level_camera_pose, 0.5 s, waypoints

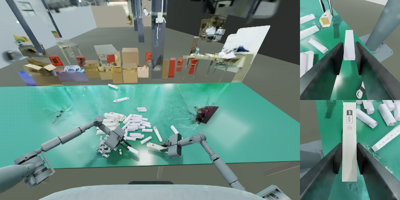R 97 807 336, -59 80 15, 26 1 97, 28. L -175 788 338, 75 57 -34, -42 0 -91, 23. Base. Camera 880, 0 65 76, 100 1 0
R524702334441580515526501597028 L456697335575557466458500409023 B500500500

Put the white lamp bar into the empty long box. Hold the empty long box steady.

R525701336441579514523500597026 L457696335575557466458500409021
